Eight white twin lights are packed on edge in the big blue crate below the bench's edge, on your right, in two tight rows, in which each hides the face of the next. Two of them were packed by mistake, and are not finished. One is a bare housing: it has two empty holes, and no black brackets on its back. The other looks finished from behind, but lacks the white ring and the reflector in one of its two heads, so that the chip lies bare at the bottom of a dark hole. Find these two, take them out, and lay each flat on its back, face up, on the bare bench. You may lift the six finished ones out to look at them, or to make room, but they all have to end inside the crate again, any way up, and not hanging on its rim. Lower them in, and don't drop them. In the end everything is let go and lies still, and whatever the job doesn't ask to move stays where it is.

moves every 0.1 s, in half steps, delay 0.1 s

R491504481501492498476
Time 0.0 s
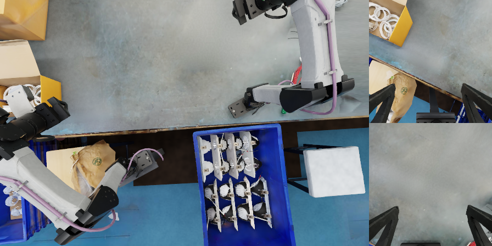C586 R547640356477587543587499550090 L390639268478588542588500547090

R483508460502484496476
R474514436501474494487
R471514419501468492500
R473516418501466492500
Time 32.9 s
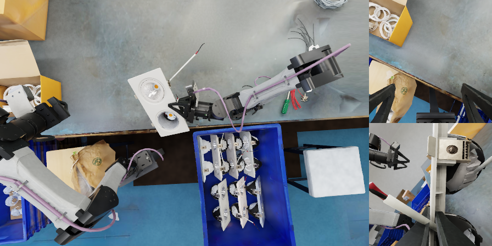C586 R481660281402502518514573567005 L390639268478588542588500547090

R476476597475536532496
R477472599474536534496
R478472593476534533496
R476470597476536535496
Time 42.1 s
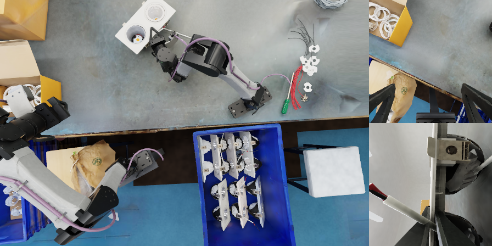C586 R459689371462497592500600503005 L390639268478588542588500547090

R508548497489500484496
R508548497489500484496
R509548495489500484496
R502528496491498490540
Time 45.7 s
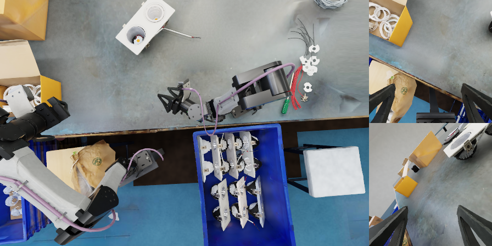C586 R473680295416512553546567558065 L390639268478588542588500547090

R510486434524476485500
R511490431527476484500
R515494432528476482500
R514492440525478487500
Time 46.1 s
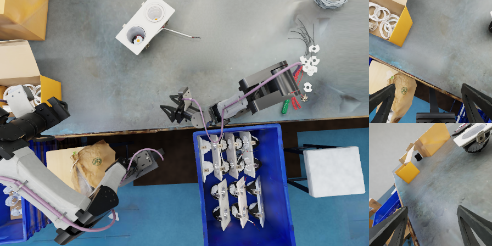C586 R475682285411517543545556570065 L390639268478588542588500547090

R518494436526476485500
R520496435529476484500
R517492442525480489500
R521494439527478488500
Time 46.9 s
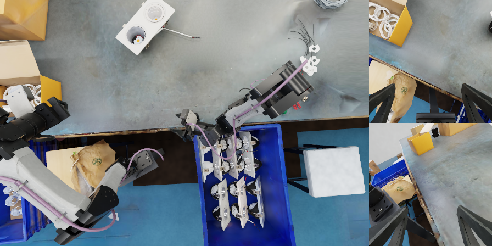C586 R483687264407528523531530590065 L390639268478588542588500547090

R525494450523478493500
R528496447526476492500
R532498444527474493500
R525492450522476495500
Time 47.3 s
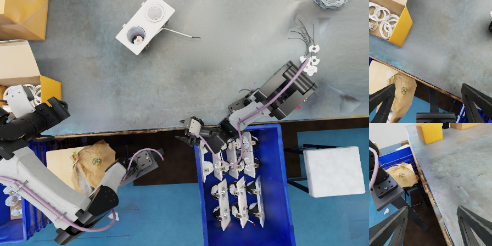C586 R488691256407534514521517596065 L390639268478588542588500547090

R530496448524474495500
R533498445525470494500
R526494452520476496500
R534498449520472494500
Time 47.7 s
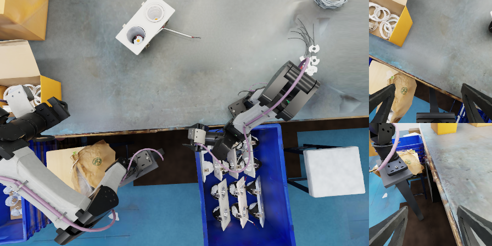C586 R495694248408539505507504600065 L390639268478588542588500547090

R539504447521468492500
R551510435525458489500
R556516433527456488500
R559520441528454486500
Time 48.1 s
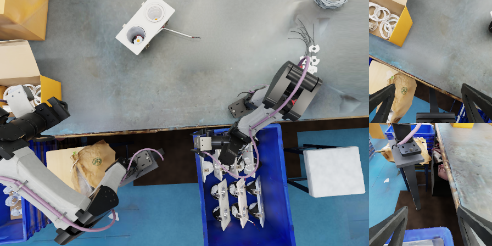C586 R503698241411546496492492599065 L390639268478588542588500547090

R562524445529454484500
R563526447527454484500
R564528450527454484500
R566528451527452484500
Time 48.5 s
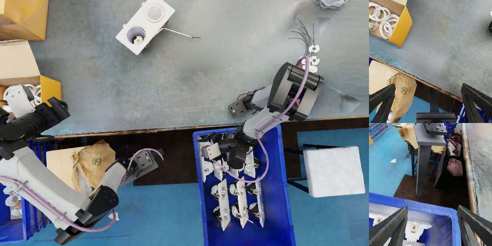C586 R513704235418556486469479593065 L390639268478588542588500547090

R565530452527452484500
R567534453527452484500
R567536453527452484500
R567538453525450483500
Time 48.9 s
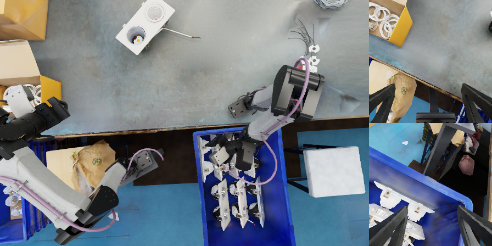C586 R524711231429567478448471580065 L390639268478588542588500547090

R568534451525450483500
R568536451523450482500
R570536450523450482500
R571538453523448482500
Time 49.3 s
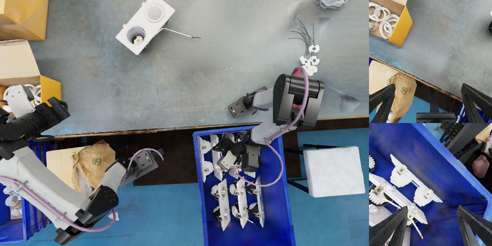C586 R535719227441577475429466562065 L390639268478588542588500547090

R574540457523448482500
R575542459523448482500
R577544460522448481500
R576546462522448481500
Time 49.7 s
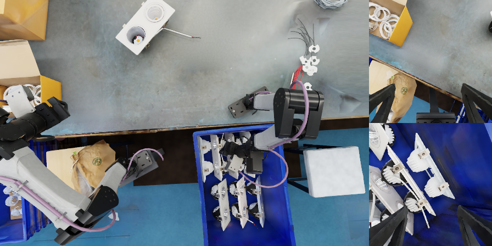C586 R546727225455586476414467540065 L390639268478588542588500547090

R578550463521446479500
R576552466521446479500
R573550469518450480500
R561540472512458483500
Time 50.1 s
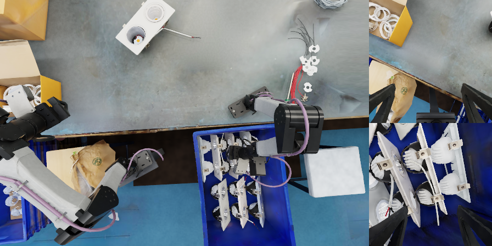C586 R556736223469593480405472516065 L390639268478588542588500547090

R547536473506466487500
R536532472501470487500
R529532469500474491500
R526526466497476492500
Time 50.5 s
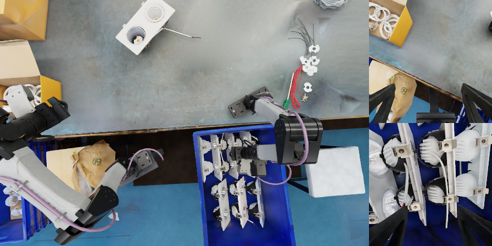C586 R562742224478596485403478502065 L390639268478588542588500547090

R523520462494478493500
R523514464493480492500
R522514466494482495500
R521514468494482495500
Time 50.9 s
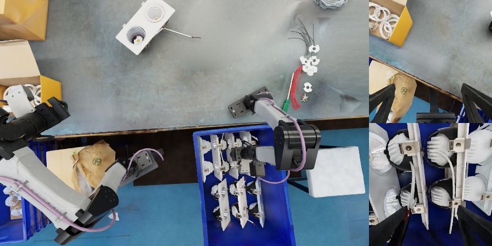C586 R564746224481597486402481497065 L390639268478588542588500547090

R521516468494482495500
R518512471494484495500
R516506470494486495500
R514502469493486497500
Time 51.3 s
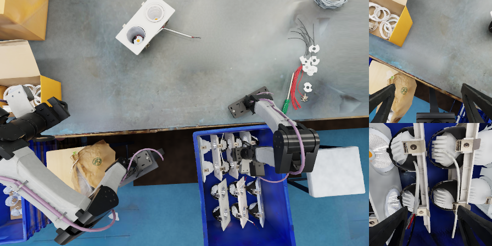C586 R565749223483598487402482494065 L390639268478588542588500547090

R511500470493488497500
R510500472493488497500
R511500474495488498500
R510500474494488499500
R510500474494488499500
R509500475494488499500
R511500476495488498500
R511502476495488498500
R511500476495490498500
R511500476495490498500
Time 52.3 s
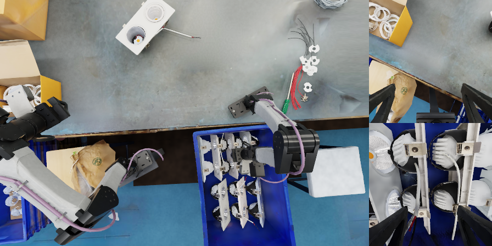C586 R566748222483598486402482493065 L390639268478588542588500547090

R511500474493490497500
R510500474492490499500
R510500474492490499500
R511500476495490498500
R511502476495490498500
R511500476495490498500
R511500476495490498500
R511500476495490498500
R511500476492490499500
R510500474492490499500
R511500476495490498500
R510500478495490498500
R510500478495490498500
R509528471492488499480
R506554468490488498481
R505570465487486499489
R506562457485486500500
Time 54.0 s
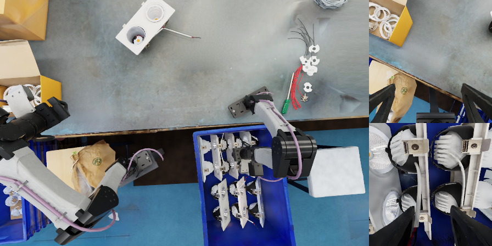C586 R566754223483598487402482492047 L390639268478588542588500547090

R506546448481486498500
R506526443481488498500
R505520450481490498500
R505520459486490498500
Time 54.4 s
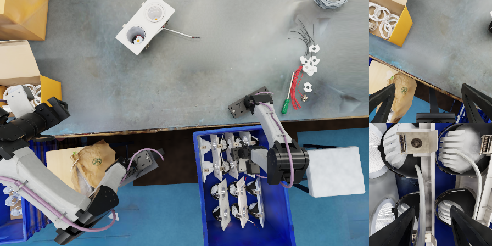C586 R566762222483597485402482490046 L390639268478588542588500547090

R504524467487490499500
R504522471489488500500
R505520469489490500500
R503518469489490500500
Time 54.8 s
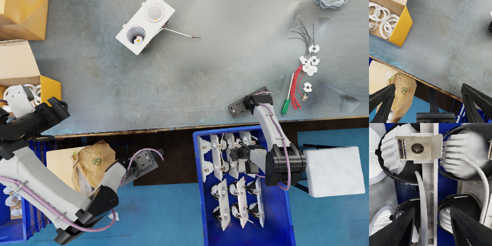C586 R566766221483597483402482490046 L390639268478588542588500547090

R503518469489490500500
R502516470492490499500
R503510473492490499500
R502506475492490499500
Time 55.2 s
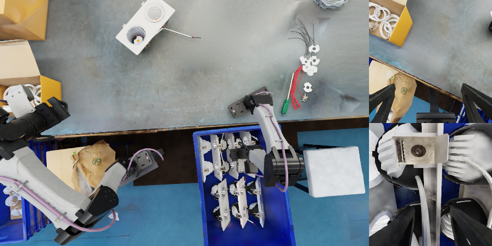C586 R566768219484597481402481490046 L390639268478588542588500547090

R504502477492490499500
R502502481494492499500
R504502482494492499500
R503504484494492499500
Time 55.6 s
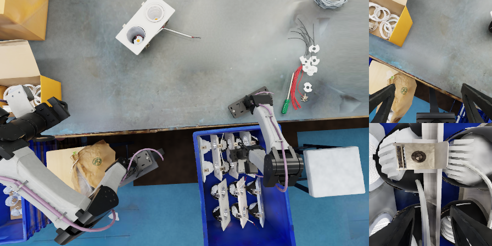C586 R566768218484597480402481490046 L390639268478588542588500547090

R503504484494492499500
R503504484496492498500
R503502484496492498500
R503502484496492498500
R503502484496492500500
R503502484496492500500
R503502484496492498500
R503502484496492498500
R503502484496492498500
R503502484494492499500
R503502484494492499500
R503502484496492498500
R502502486496492498500
R502502486496492498500
R502502486496492500500
R502502486496492500500
R502502486496492498500
R502502486496492498500
R504502486496492498500
R504502486496492498460
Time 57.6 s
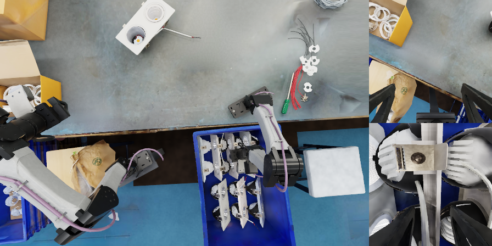C586 R566768218484597480402481490046 L390639268478588542588500547090

R504502486496492498460
R502502486496492498474
R508504486497490497495
R506502487496490498500
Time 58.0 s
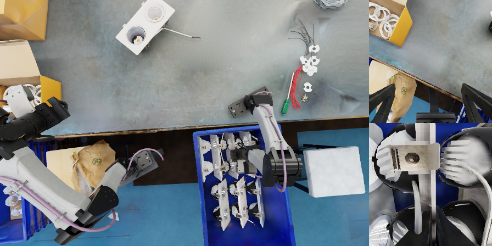C586 R565768218484597480402482491005 L390639268478588542588500547090

R504502486496492500500
R504500486496492500500
R504500486497492501496
R504500486497492501496
R504502486497492501496
R504500486496492500496
R506488483495492498496
R507474479494492495496
R510446472490492487496
R519418458487490479496
R525392454486490472496
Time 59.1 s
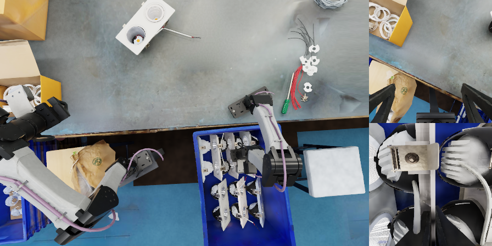C586 R565767219486597481402484490005 L390639268478588542588500547090

R529384450484490467496
R531380450484490473496
R529378456484490482496
R510372463486494496496
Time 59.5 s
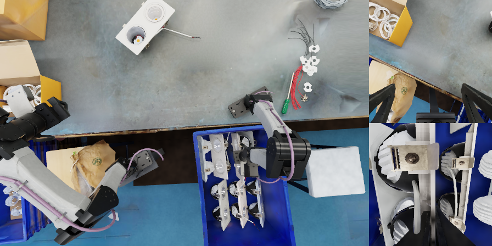C586 R570751218501598480401499489005 L390639268478588542588500547090

R512372473490494498496
R513410482492494499496
R511446485495494498496
R509476484496494498496
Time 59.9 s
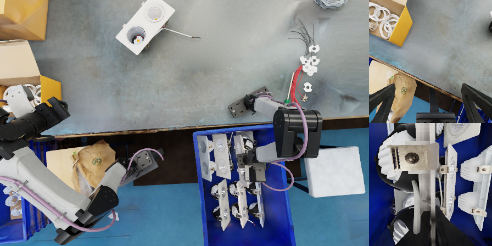C586 R570736216501597477401499489005 L390639268478588542588500547090

R509482480495496498496
R509478469487496499496
R509476460484496497496
R508476458483496499496
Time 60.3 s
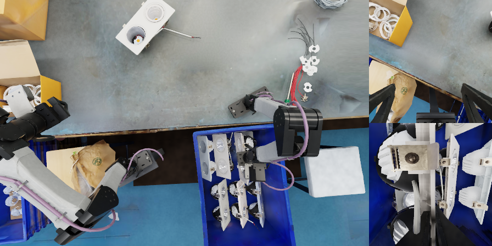C586 R570736219501598482401499489005 L390639268478588542588500547090

R508476458483496499496
R508476458483496499496
R507466444480488500496
R507454431479482502496
R504446403475468506496
R503440381472458509496
R502442369470448513496
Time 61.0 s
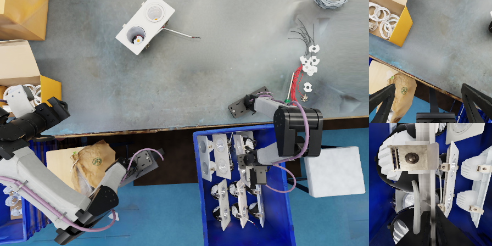C586 R570734214501598480402498482005 L390639268478588542588500547090

R501448371472444514496
R500458382476442515496
R500466393480442515496
R498466396480442515496
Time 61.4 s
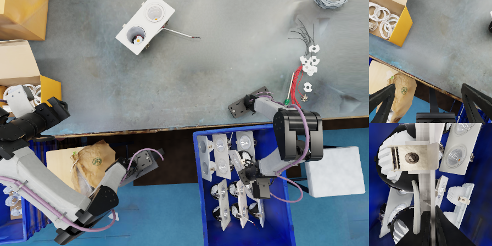C586 R570728197501595470409489460005 L390639268478588542588500547090

R499462390478442514496
R499458384476442514496
R497454378473442512496
R498454377472442514496
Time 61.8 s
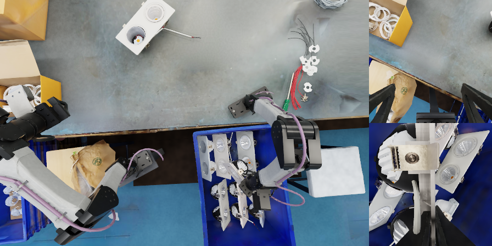C586 R570726186503595468423481439005 L390639268478588542588500547090

R502456378472442514496
R506460378470442513496
R511460378470442513496
R511462378468442512496
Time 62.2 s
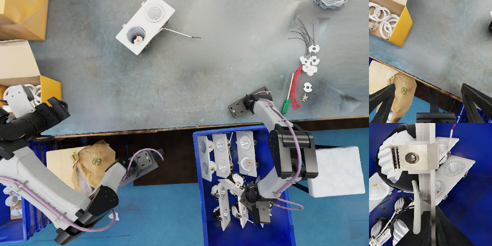C586 R570725172506593463443472423005 L390639268478588542588500547090

R510462375467442514496
R506462374466440513496
R502462374466440513496
R491464378465440510496
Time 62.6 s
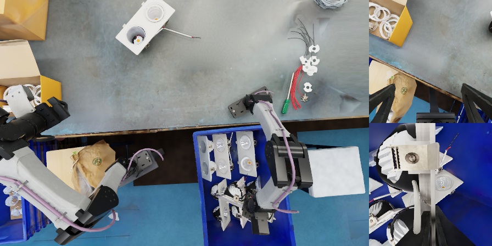C586 R572727159510591459466465413005 L390639268478588542588500547090

R485464382463440510496
R474466386463440510496
R469470388463440510496
R471480388462444507496
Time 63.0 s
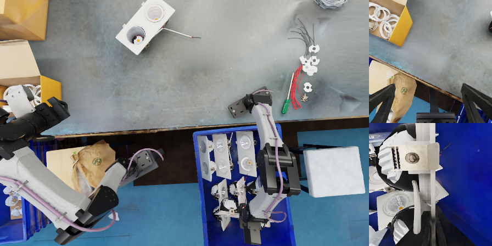C586 R568730147517588456490457410005 L390639268478588542588500547090

R472490391463448505496
R486480415468460503496
R499486438474472499496
R509488456477480498496
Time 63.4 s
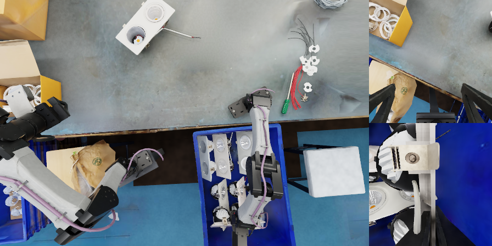C586 R563737137522586454508452413005 L390639268478588542588500547090

R511474455476484496496
R509474460478488495496
R507466459480490495496
R507472466482492496496
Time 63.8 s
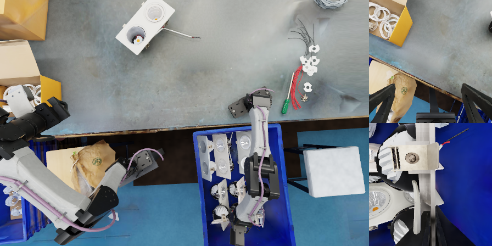C586 R563742139524587457511454412005 L390639268478588542588500547090

R507472466482492496496
R507478470485492495496
R507484475486492496496
R508488477489492495496
R508494482489492495496
R507498485491494496496
R508502488494494495496
R507504490494494495496
R507504490494494495496
R507504490494492495496
R507504490494492495496
R507504490494494495496
R507504490494494495496
R507504490494494495496
R507504490494494495496
R508504488494494495496
R508504488494494495496
R507504490494494495496
R507504490494494495496
R507504490494494495496
R507504490494494495496
R507504490494494495496
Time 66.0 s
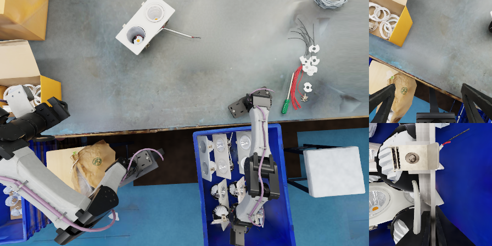C586 R563742139524587458512454412005 L390639268478588542588500547090

R507504490494496495496
R509502491495496496496
R509502491495496496496
R509502491495496496496
